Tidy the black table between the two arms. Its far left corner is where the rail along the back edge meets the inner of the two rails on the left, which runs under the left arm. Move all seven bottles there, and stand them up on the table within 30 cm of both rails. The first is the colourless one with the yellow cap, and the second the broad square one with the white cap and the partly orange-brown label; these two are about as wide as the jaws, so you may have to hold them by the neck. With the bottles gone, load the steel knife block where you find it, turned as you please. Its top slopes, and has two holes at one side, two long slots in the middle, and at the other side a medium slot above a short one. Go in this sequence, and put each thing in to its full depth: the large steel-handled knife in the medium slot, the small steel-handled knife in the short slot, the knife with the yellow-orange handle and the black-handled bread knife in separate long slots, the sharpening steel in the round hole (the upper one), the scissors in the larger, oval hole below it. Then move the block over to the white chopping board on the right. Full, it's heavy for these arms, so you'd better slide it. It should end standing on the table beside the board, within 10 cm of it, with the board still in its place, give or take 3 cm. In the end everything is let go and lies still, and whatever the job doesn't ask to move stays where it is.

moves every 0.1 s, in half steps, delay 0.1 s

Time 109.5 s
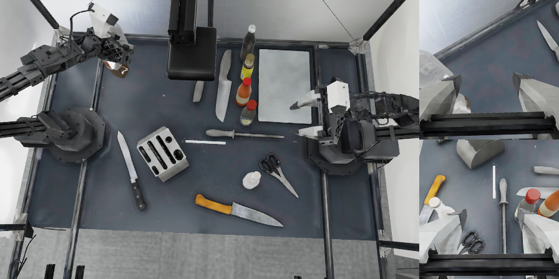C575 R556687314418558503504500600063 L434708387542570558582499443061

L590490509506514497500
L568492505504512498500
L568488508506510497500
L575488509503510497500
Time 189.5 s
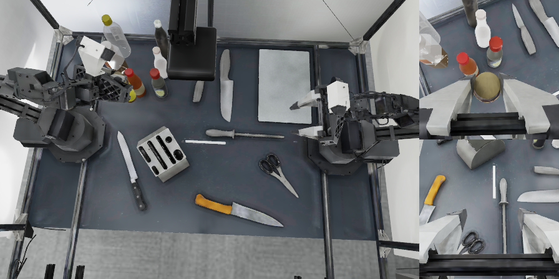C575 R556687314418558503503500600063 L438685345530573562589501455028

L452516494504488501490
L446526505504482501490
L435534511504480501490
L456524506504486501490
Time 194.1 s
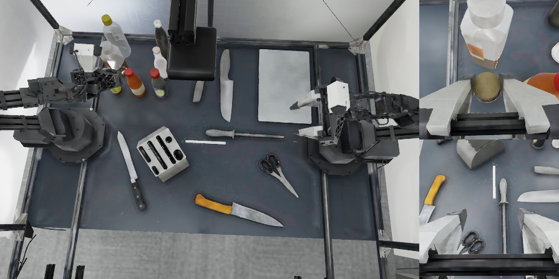C575 R556687314418558503503500600063 L412726371503572570600501494030

L500500500500500500529
L499502499500500500509
hold
hold
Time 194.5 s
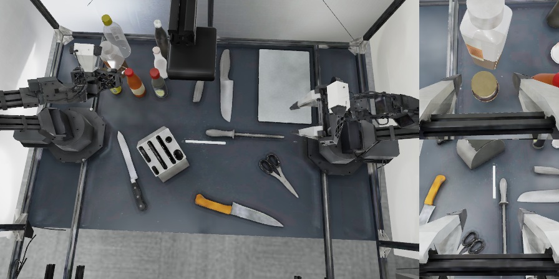C575 R556687314418558503503500600063 L412725371503572570600501494061

L497504497
L497504497
L496504499
L495482485
L493462469
L502444459499500501500
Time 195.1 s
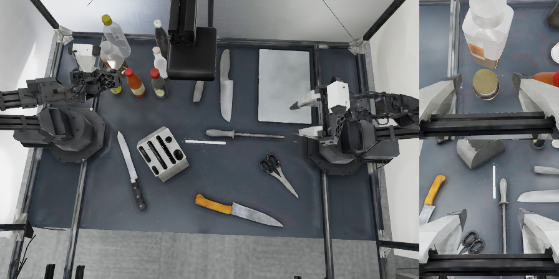C575 R556687314418558503503500600063 L411724369503571570600501495061

L509434457
L534442477497500503500
L558452499497498500500
L564462510
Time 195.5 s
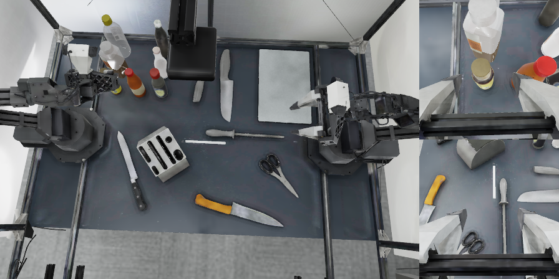C575 R556687314418558503503500600063 L414714364502572570600502495061

L570468515497496500500
L573470521
L576470523497496500500
L553478519
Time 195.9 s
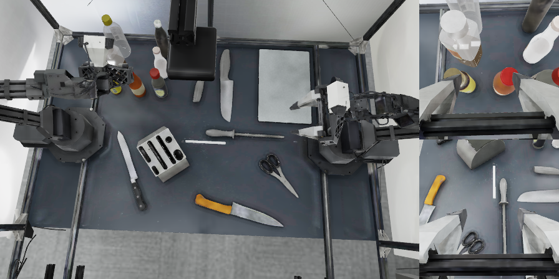C575 R556687314418558503503500600063 L425710365501573569600503496061

L555484520497496500500
L565486524494496500500
L578486528494496500500
L556488521
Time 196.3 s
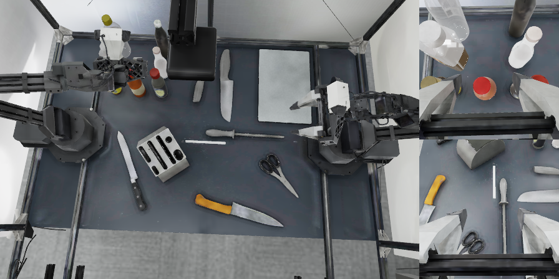C575 R556687314418558503503500600063 L438707369499574567600504498061

L556496521496498499500
L565502524493498499500
L575508528491498498500
L553502522494498497500
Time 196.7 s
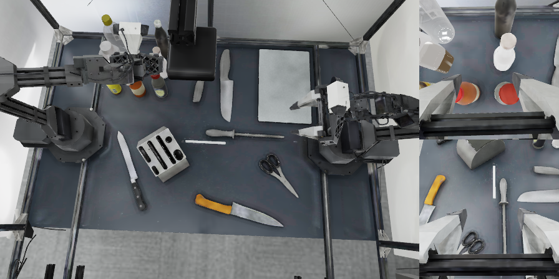C575 R556687314418558503503500600063 L449708372497577564600505499061

L553508522493500496500
L562516524491500498500
L572522528490500496500
L552510523493500496500
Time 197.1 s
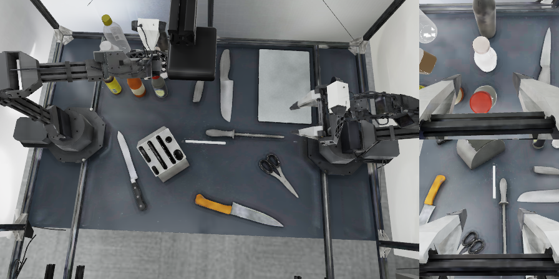C575 R556687314418558503503500600063 L459712375497580560600505498061

L552510523493498496500
L561514526491500498500
L571520529490500496500
L549512523493498496500
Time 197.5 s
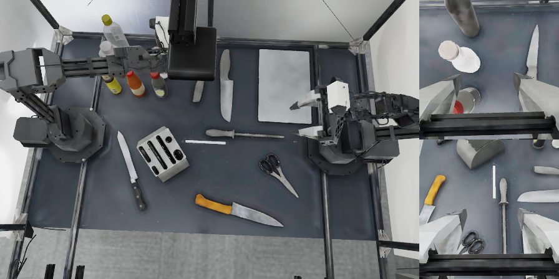C575 R556687314418558503503500600063 L470717378497583556600506497061

L552510523493498496500
L561512526491500495500
L572518528491500495500
L549504523494498495500
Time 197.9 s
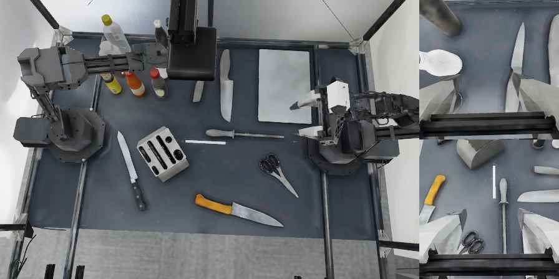C575 R556687314418558503503500600063 L480722381497586551600506497061

L550506519494498495500
L560508520494500495500
L572516522493500496500
L550504519494500495500
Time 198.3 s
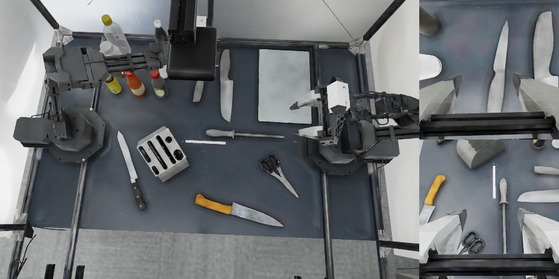C575 R556687314418558503503500600063 L490728383497588547600506497061

L552504517495498493500
L562506516497498492500
L573512515495500493500
L554502512498500493500
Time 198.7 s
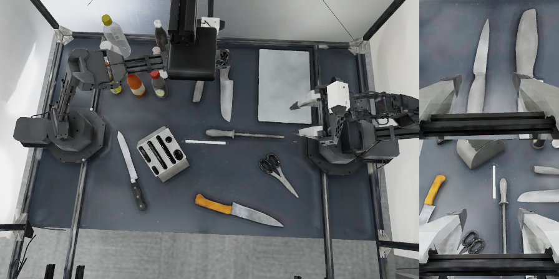C575 R556687314418558503503500600063 L499733384497589545600505497061

L553500507498500493500
L556498507498502493500
L557500506498502493500
L551496503498502493500
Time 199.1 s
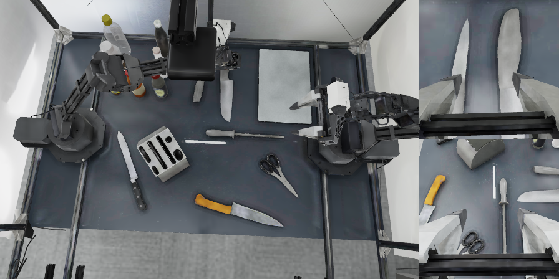C575 R556687314418558503503500600063 L507739386496590542600505497061

L538486500498502493500
L527482503500502492500
L520484508500502492500
L515486511501502493500
